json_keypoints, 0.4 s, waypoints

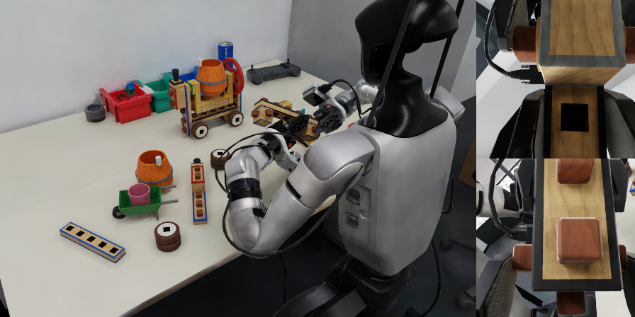R 215 -23 153, -22 97 -9, 73 10 -67, 57. L 239 -14 180, 22 -97 8, 74 11 -67, 31. Camera -325 574 625, 67 -49 -57, -59 -81 0
{"right": {"points": [241.0, -139.8, 163.5, 186.8, -27.0, 178.6, 243.4, -19.2, 126.6]}, "left": {"points": [212.7, 102.3, 170.1, 257.9, -11.6, 163.1, 220.2, -17.1, 197.3]}}

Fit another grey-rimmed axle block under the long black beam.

{"right": {"points": [240.8, -139.7, 164.6, 181.3, -27.7, 184.6, 248.5, -18.5, 122.9]}, "left": {"points": [213.3, 102.0, 171.2, 246.9, -13.5, 175.7, 232.2, -15.6, 189.0]}}
